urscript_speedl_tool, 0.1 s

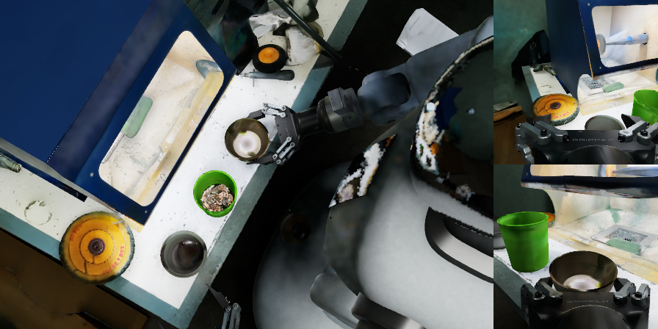R -5 1173 333, -91 37 -20, -22 0 98, 86. L -112 1046 10, -57 38 73, 79 0 61, 103. Camera 1197, 0 97 24, 100 0 0

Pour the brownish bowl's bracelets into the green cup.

speedl(in_tool([-0.025, 0.017, 0.010, -0.19, 0.00, 0.01]), a=5) # right
rq_move(143) # right
speedl(in_tool([0.000, 0.000, 0.000, 0.00, 0.00, 0.00]), a=5) # left
rq_move(1) # left
